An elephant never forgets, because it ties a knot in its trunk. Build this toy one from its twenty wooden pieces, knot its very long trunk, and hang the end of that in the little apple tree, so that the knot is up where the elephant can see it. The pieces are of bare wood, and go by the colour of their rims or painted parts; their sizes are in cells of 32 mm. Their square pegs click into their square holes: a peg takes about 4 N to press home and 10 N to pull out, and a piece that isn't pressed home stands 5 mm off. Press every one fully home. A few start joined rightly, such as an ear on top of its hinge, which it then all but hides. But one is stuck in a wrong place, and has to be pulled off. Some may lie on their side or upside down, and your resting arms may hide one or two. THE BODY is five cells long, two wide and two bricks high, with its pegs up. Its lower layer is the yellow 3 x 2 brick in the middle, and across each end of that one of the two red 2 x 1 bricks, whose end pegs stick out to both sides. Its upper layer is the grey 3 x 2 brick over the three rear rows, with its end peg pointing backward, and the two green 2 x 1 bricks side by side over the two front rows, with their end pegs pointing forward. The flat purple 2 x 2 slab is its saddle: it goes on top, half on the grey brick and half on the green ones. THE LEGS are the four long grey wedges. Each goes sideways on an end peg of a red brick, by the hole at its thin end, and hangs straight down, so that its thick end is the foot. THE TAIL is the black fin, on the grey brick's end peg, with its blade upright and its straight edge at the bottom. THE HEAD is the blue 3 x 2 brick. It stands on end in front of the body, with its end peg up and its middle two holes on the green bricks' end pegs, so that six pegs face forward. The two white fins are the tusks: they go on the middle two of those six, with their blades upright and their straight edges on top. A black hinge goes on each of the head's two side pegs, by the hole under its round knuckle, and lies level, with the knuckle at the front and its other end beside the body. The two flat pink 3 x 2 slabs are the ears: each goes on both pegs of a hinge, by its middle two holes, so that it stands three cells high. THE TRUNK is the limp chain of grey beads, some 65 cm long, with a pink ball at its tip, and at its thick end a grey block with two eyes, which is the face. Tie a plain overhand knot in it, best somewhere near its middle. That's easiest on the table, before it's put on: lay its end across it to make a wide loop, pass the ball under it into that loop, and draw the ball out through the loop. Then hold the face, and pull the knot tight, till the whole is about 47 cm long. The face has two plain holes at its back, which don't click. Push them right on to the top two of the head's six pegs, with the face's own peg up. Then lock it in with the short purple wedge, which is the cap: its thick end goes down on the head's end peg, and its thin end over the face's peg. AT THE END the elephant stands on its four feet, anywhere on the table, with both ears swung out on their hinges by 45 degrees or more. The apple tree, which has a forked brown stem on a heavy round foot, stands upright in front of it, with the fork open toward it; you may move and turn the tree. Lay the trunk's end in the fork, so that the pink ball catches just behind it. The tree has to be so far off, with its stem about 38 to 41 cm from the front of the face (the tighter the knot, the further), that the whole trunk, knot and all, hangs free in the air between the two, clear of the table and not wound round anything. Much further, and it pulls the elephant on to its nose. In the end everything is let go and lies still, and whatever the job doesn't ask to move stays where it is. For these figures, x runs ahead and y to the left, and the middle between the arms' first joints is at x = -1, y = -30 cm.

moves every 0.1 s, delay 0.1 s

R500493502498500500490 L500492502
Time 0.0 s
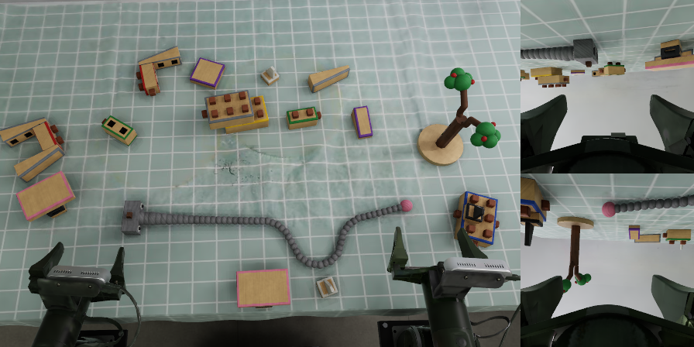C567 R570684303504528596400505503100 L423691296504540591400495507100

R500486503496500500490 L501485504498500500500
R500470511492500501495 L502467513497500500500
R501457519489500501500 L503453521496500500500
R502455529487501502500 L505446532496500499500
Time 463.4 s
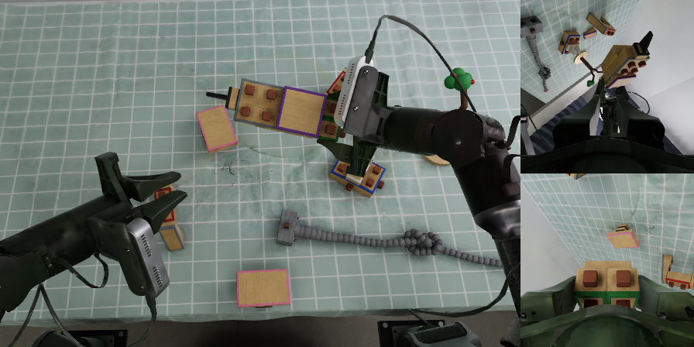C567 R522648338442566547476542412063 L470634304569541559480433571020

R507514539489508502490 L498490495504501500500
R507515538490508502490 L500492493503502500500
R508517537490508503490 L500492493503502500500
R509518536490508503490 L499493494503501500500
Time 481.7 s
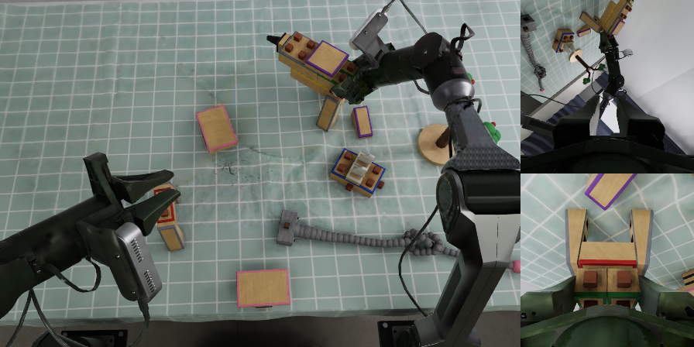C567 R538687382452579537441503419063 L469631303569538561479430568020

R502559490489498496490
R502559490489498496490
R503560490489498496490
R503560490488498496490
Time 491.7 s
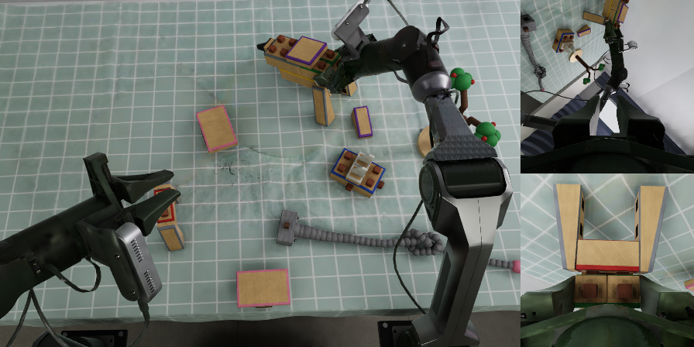C567 R529689390449576540442504419063 L469631303569538561479430568020

R512574477484495492490
R513575477484495492490
R514576476484495492490
R514576475483495492490
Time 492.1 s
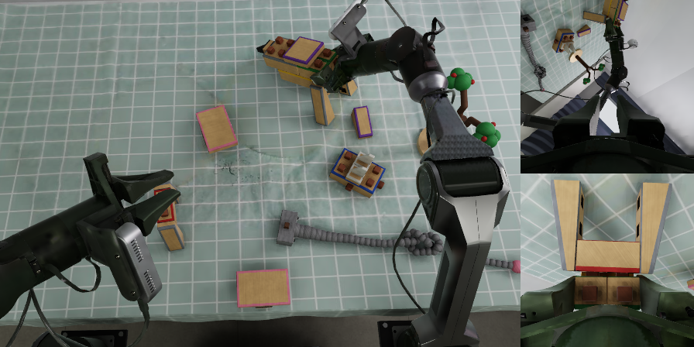C567 R528690391449576541441504419063 L469631303569538561479430568020

R500500500500500500490
R500500500
R503512497497499499490
R503513496497499499490
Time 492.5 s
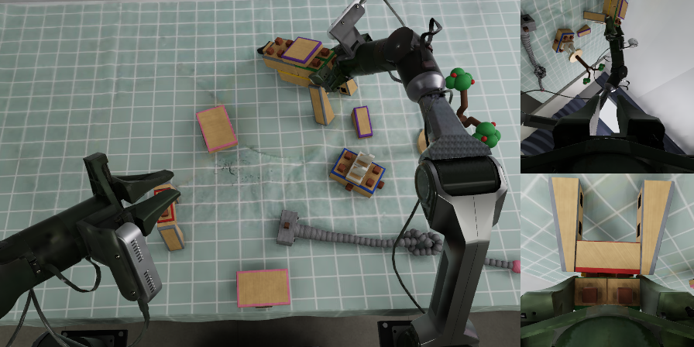C567 R528690392449575541441504420063 L469631303569538561479430568020

R504512496497499498490
R505510497497500498490
R506510497
R507509497
R506509497498499498490
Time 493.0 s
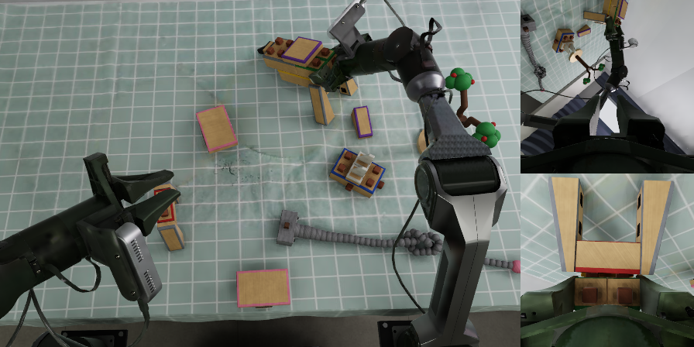C567 R528690392449575541440504420063 L469631303569538561479430568020

R505510497497499497490
R504511498496499496490
R502512499495499495490
R503513499495499495490
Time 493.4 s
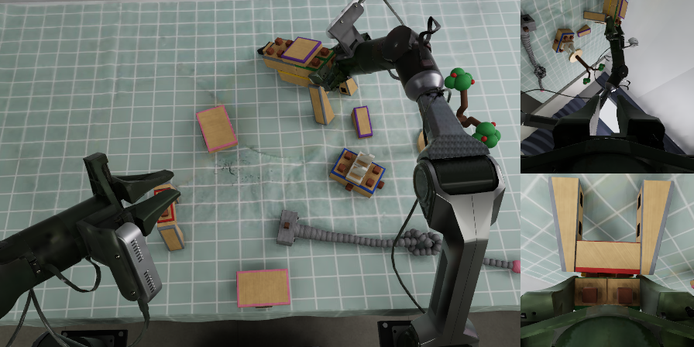C567 R527690392450577541440504420063 L469631303569538561479430568020

R503513499495499495490
R504512498496499496490
R505511497497499497490
R506511497497499498490
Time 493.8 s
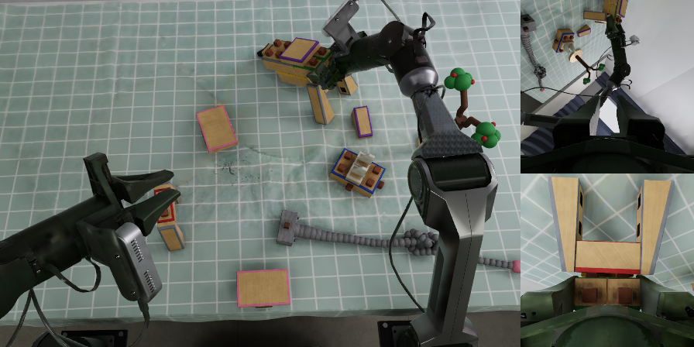C567 R526691393452579539440503420063 L469631303569538561479430568020

R506511497497499498490
R506511497497499498490
R506511497498499498490
R506511497498499498490
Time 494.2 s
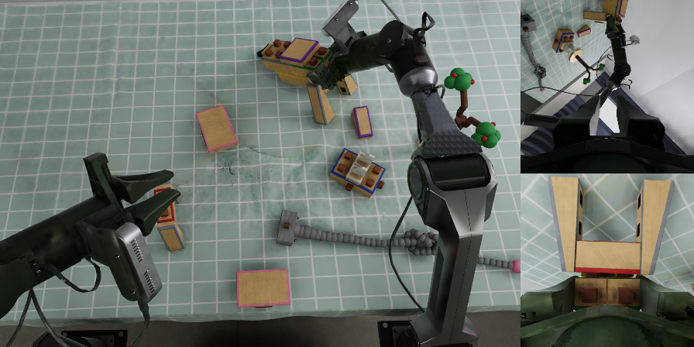C567 R526691393452579538441503420063 L469631303569538561479430568020

R506511497498499498490
R506511497498499498490
R506511497498499498490
R506511497498499498528
R506511497498499498528
R506510496498500498523
R499506493497498499500
